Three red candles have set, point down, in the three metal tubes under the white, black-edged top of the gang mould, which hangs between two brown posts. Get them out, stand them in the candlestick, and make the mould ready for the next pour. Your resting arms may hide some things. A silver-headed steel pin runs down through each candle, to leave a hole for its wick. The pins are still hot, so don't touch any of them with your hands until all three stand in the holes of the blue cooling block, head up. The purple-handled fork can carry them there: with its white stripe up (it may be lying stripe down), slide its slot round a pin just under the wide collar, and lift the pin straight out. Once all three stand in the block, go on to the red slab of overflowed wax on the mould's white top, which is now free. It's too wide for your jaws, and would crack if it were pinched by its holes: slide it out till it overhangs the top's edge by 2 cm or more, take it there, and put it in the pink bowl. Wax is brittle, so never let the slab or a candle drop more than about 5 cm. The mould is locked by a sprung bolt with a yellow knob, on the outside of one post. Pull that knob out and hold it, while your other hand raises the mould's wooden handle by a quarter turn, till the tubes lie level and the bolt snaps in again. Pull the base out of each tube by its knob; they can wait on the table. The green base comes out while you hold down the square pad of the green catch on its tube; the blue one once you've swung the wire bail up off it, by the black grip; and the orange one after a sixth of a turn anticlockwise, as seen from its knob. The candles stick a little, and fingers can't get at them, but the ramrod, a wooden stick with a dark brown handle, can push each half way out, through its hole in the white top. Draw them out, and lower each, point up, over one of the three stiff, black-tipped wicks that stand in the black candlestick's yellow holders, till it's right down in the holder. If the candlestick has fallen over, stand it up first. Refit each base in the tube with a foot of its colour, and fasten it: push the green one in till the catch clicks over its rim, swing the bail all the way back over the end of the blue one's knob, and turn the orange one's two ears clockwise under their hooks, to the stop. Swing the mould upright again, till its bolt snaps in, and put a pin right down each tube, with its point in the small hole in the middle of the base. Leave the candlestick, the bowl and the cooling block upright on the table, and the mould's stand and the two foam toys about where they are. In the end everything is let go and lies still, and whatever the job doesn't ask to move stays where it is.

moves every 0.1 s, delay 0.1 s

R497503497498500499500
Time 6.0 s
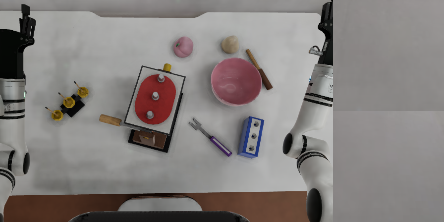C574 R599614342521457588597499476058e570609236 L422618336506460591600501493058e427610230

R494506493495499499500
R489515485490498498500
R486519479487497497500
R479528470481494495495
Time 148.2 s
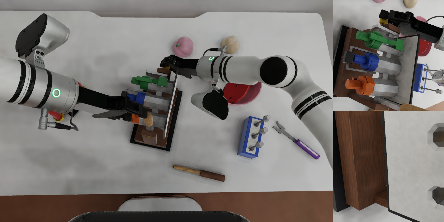C574 R502669327437569536431429516020e577597252 L488627281565576499576435499037e392566247

R502501505 L514514499
R503501503 L512510499
R503501502 L499506502500501499500
R503501503 L489504504500501497500
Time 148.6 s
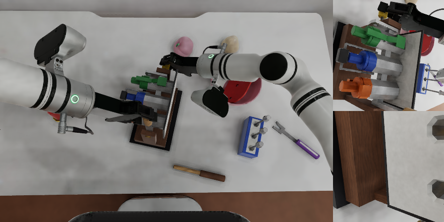C574 R502669329437569536431429516020e576597253 L492633280565576499576435499037e395569249

R503501503 L476507507499499496500
R503500503 L467511508499498495500
R503500502 L463519508498497495500
R503501502 L465524507497497494500
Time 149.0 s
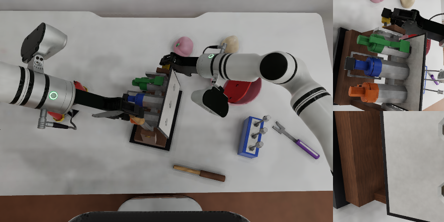C574 R502669329437569535432429517020e576597253 L484635283571571499571429496038e392574243

R503501503 L470528505497498493500
R503501504 L474530504497498493500
R503501503 L480533503497498493500
R503500503 L484535502498498493500
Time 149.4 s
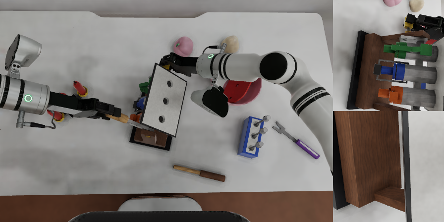C574 R502669329437569535431429516020e576597253 L473644286576565498565424496038e392580237

R503501503 L491534501498499492500
R503501503 L495533500497499493500
R503500503 L500525499498499494500
R503500503 L502518499498499496500
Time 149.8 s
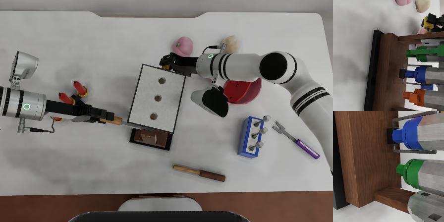C574 R502669329437569535431429517020e576597253 L467659287583556499556417497038e400589240

R504501503 L503508499
R504501503 L502505500
R504500504501501500517 L501505500
R504500504501501500517 L501504500
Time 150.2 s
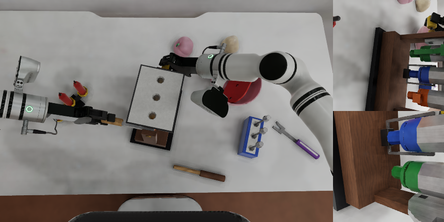C574 R502669328437569535431429516020e576597253 L468661286585553498553415499039e403591242

R504500504501501499514 L500504500
R503498505 L499504500
R503499504 L499505500
R503499503 L499504500
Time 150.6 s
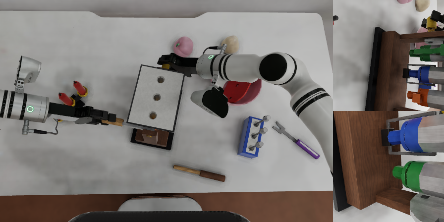C574 R503669329437569536431429517035e576597253 L468661286585553498553415499039e404591242

R501499502 L499504500
L499505500
L499505500
L499504500
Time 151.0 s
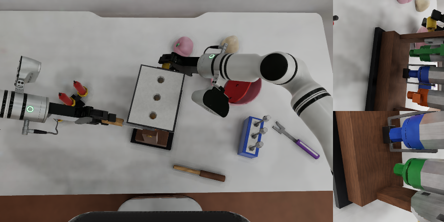C574 R503669329438569536431429517035e576597253 L468661286585553498553415499039e404591242

L499504500
R507492496 L496497500
R515484492 L492490499
R535481489505492493500 L477480499
R549480488509485486500 L465474500
R563481487513476480500 L456465501
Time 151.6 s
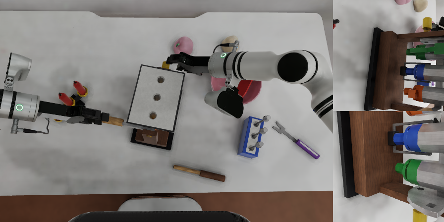C574 R508663326438570535429431511035e584595251 L465657286584554498554416499039e400589240

R569482484515469476500 L454459501
R569484476515466474500 L463466501
R565485468515463474500 L474477501
R558491456512461475495 L488489500
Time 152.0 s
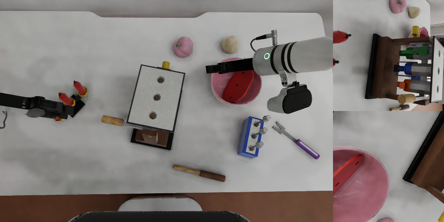C574 R537655318451583526417465457035e600581248 L448642286584554498554416499039e393580240

R553495449511461476495 L495496501
R549499448508468481495
R550502450505476485500
R539503463501487491500
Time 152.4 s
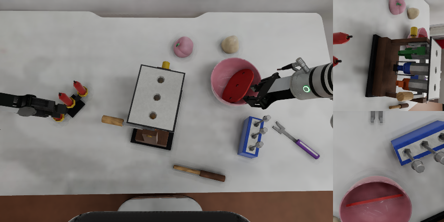C574 R554652301465592519441494419030e611571241 L445640286584554498554416499039e393578241

R528503476500496497500e511496475
R513501489e505502485
R505502494
hold
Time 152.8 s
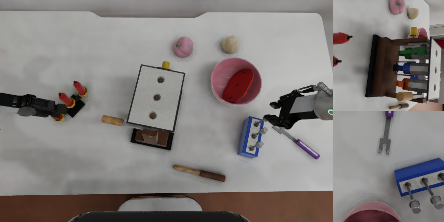C574 R566653290470594517451500413029e617568231 L445640286584554498554416499039e393578241

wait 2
R502508498
R504515498501500502500
R504524497
R503528496
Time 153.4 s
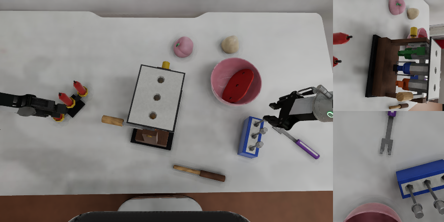C574 R567657290469593518451501413029e616571229 L445640286584554498554416499039e393578241

R501523497
R500516498
R500508499500500501470
R500504498500500501470
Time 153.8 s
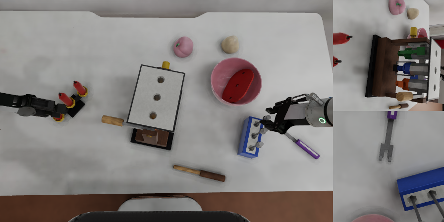C574 R568665290468593518451500413023e615575228 L445640286584554498554416499039e393578241

R500502499500501500483
R499501499500500500489
R499501499500500500489
R500501499499500500489
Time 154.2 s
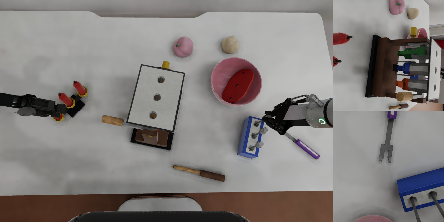C574 R568665290468593519451500413012e615575227 L445640286584554498554416499039e393578241

R500490499
R500480499
R501467500
R501461500
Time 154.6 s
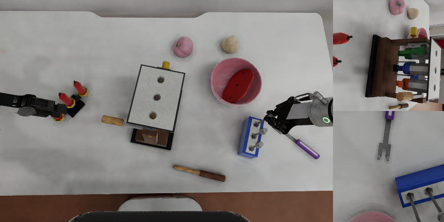C574 R568660289468593518451499413012e616572228 L445640286584554498554416499039e393578241

R487458503501496499490
R475457505501493499490
R459455509501489499490
R453455511501487499490
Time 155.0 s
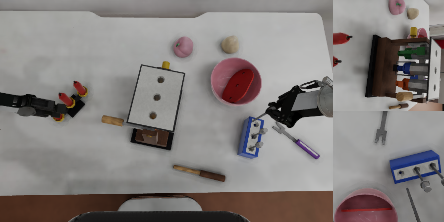C574 R563646289467593516454499411012e617565231 L445640286584554498554416499039e393578241

R445457513501486499490
R444460513500486499490
R440464515501486500490
R439467517501487500490
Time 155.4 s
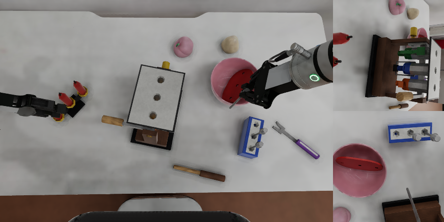C574 R540627295466594509473500404012e606557252 L445640286584554498554416499039e393578241

R436474519500486500490
R435479520500486499490
R437487520500488500490
R440493521500489500490
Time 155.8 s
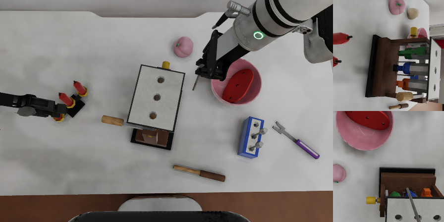C574 R515618303465594503491500400012e585553268 L445640286584554498554416499039e393578241

R457500516500493500490
R469501510500495500490
R487502506
R495500501
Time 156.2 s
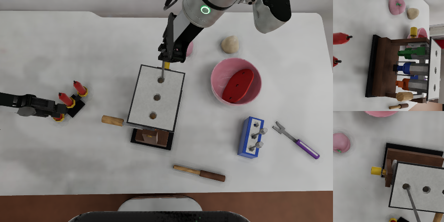C574 R500617309464593500501500400012e567551274 L445640286584554498554416499039e393578241

hold
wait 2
R500505500500500499490
R500510500500500498490
R499521500
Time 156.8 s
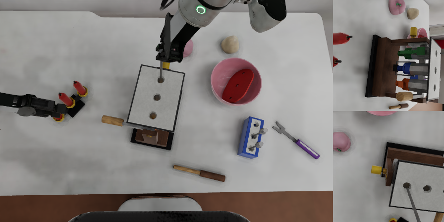C574 R499618309465594499501500400012e565552274 L445640286584554498554416499039e393578241

R499528500
R501533499
R500532499
R500528499
